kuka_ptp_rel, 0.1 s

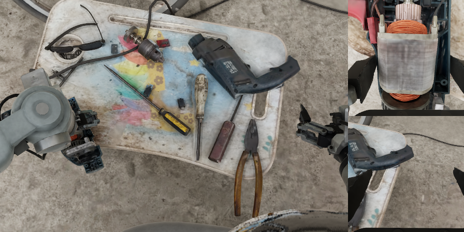R joints -79 36 16 137 61 -32 40, 419 -207 162, 80 13 -59, 18 -98 2, 92. L joints 41 -23 15 -117 -133 15 -74, 345 318 17, 15 8 -98, 47 -88 0, 80. Camera 115 60 974, 29 3 -96, 11 -99 0

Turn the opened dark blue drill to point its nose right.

L: PTP_REL {A1 0.07, A2 0.11, A3 0.01, A4 -0.03, A5 0.18, A6 -0.11, A7 0.27}
L: GRIP(38.8)
